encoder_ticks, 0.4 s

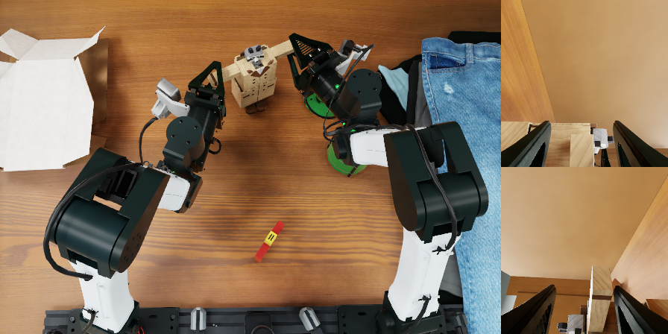R joints 12 123 56 68 -25 90, 517 -72 163, 80 60 2, 3 0 -100, 48. L joints -24 115 39 75 -8 -90, 460 76 152, 96 -26 0, -1 0 100, 50. Camera 29 35 866, 32 -3 -95, -1 -100 2
2188,3447,2690,2820,1760,3077,48,1775,3359,2497,2905,1954,1024,50

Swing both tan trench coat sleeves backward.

2188,3459,2689,2819,1760,3079,49,1774,3355,2493,2903,1963,1023,50
